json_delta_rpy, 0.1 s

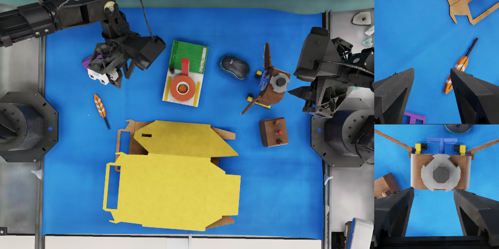R 113 -260 184, 8 30 -95, 96 -27 -1, 39. L 133 169 105, -52 5 -85, -76 44 48, 35. Camera 3 -3 722, 2 0 -100, 2 -100 0

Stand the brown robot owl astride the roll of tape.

{"right": {"position": {"x": -0.3, "y": -0.2, "z": 0.8}, "rotation": {"roll": 0.1, "pitch": -0.1, "yaw": 0.1}}, "left": {"position": {"x": -2.2, "y": 7.3, "z": -4.3}, "rotation": {"roll": -2.8, "pitch": 1.2, "yaw": -2.5}, "grip": 0.56}}
